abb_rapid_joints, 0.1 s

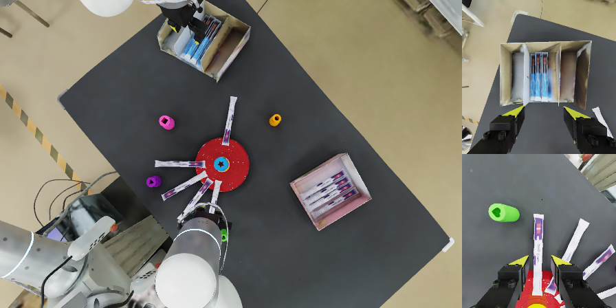R joints 28 -39 -8 133 -66 53 -135, 472 -66 58, 13 10 -99, -62 78 0, 35. L joints -17 -50 33 62 22 19 -21, 745 349 153, 0 0 -100, 33 -94 0, 59. Camera 601 -7 845, 3 4 -100, 77 -64 0
T_ROB_R: MoveAbsJ [28.2,-38.6,-8.3,133.3,-65.8,53.1,-134.9], vmax, fine, tool0;
T_ROB_R: g_MoveTo 34.5;
T_ROB_L: MoveAbsJ [-17.3,-50.0,33.0,62.4,21.6,19.2,-21.4], vmax, fine, tool0;
T_ROB_L: g_MoveTo 59.2;

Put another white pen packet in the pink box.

T_ROB_R: MoveAbsJ [26.8,-41.2,-10.5,132.7,-69.3,56.1,-132.5], vmax, fine, tool0;
T_ROB_R: g_MoveTo 35.4;
T_ROB_L: g_MoveTo 60.1;
